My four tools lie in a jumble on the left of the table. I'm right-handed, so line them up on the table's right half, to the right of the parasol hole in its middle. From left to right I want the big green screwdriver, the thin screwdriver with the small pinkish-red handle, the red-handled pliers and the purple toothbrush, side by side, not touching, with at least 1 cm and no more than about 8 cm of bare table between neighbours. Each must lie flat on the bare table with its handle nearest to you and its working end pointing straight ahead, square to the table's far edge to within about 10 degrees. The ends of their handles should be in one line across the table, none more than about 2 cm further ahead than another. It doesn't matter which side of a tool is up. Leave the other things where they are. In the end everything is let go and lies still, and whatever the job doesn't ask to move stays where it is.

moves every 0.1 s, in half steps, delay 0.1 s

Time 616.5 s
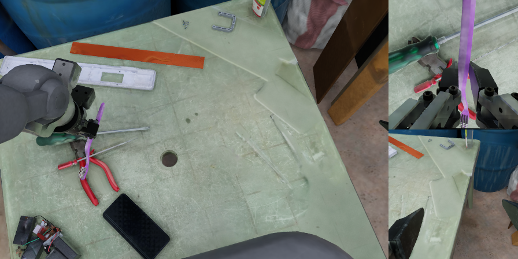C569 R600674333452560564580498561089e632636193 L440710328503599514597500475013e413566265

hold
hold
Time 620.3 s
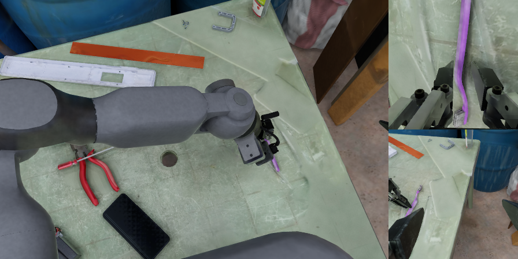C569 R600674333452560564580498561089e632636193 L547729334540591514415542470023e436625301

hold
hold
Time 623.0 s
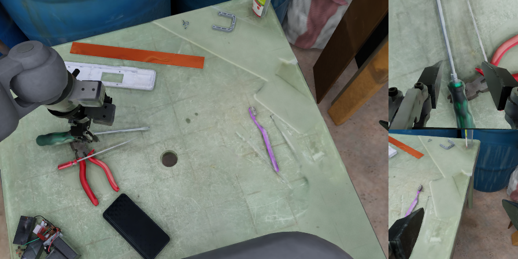C569 R600674333452560564580498561089e632636193 L438714332509600503500503400046e383611259

L404510500494466507500e492484478
L424508500494474507500e498480489
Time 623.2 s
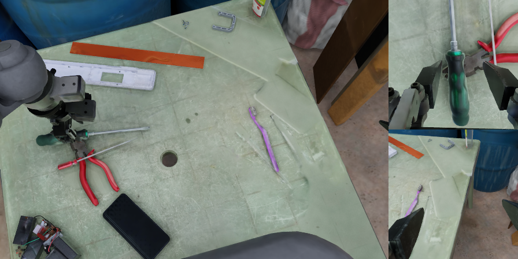C569 R600674333452560564580498561089e632636193 L427716332507600501512500401048e382610256

L456502503499488506500
L484500501
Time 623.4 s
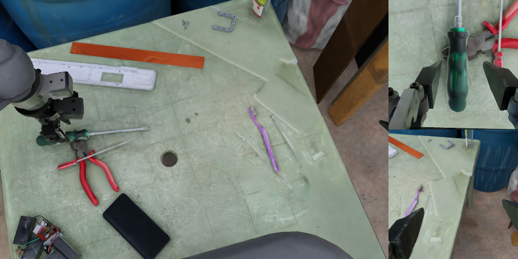C569 R600674333452560564580498561089e632636193 L422716332505600501517500401048e382609256

hold
hold
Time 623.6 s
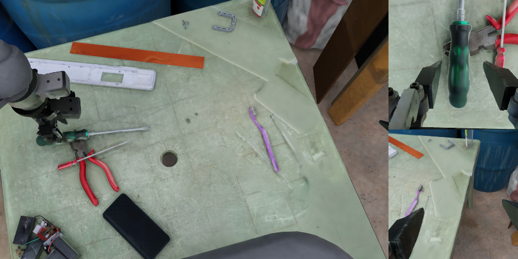C569 R600674333452560564580498561089e632636193 L422716332505600501517500402048e382609255

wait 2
L493516503
L489536504500502498500
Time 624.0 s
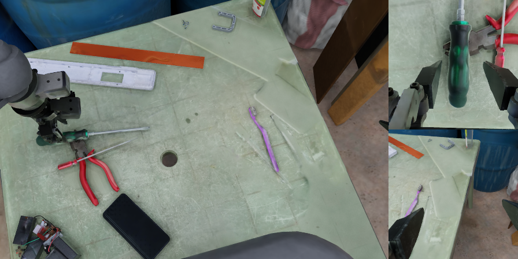C569 R600674333452560564580498561089e632636193 L422717332505600502517501402048e382609255

L490544500
L494538499
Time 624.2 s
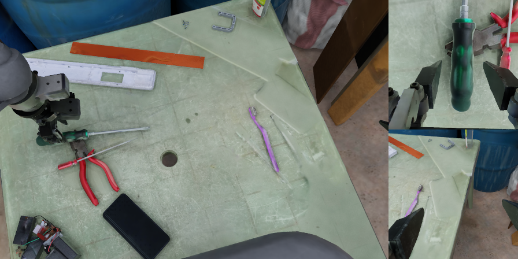C569 R600674333452560564580498561089e632636193 L421721332505600501517501401048e382611256

L498528502e507500514
L502524500e507496514
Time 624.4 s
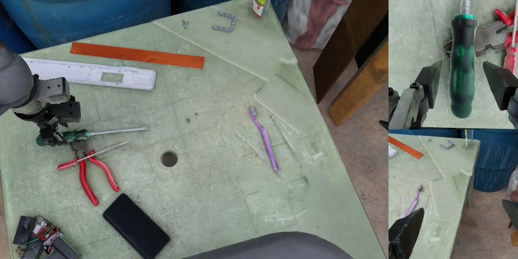C569 R600674333452560564580498561089e632636193 L421724333506600501517501401048e382611257

L500518500
L500514500
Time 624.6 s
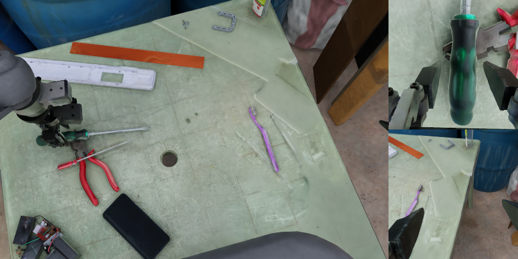C569 R600674333452560564580498561089e632636193 L420726333505600502517501401048e383611258

L502510500498502500460
L502506498498502500460
